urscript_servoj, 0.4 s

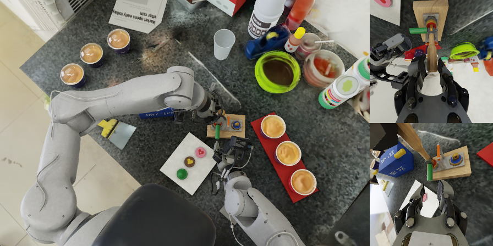R joints -12 -44 -13 -113 18 27 -4, 435 2 77, 58 64 -51, 45 -77 -45, 33. L joints 18 -55 -31 -92 -162 12 71, 500 62 164, 25 -46 -85, 87 49 -1, 26. Camera 182 -13 1174, 22 15 -97, 56 -83 0
servoj([-0.2138, -0.7628, -0.2227, -1.9800, 0.3124, 0.4663, -0.0763]) # right
rq_move(185) # right
servoj([0.3057, -0.9671, -0.5350, -1.6133, -2.8229, 0.2022, 1.2438]) # left
rq_move(201) # left

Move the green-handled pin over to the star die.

servoj([-0.2278, -0.8276, -0.2189, -1.9044, 0.3157, 0.4528, -0.0803]) # right
rq_move(182) # right
servoj([0.3217, -0.9647, -0.5257, -1.6098, -2.8106, 0.2058, 1.2298]) # left
rq_move(255) # left
